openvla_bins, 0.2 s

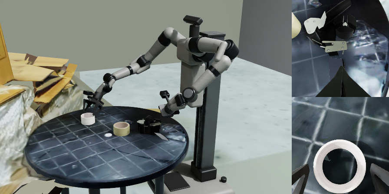R -353 93 1962, -44 86 -26, -77 -22 60, 89. L 98 103 1717, -27 44 86, 93 -13 35, 0. Camera 827, 0 -94 -34

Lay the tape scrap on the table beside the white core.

141 117 127 134 107 125 255 128 128 128 128 128 128 0
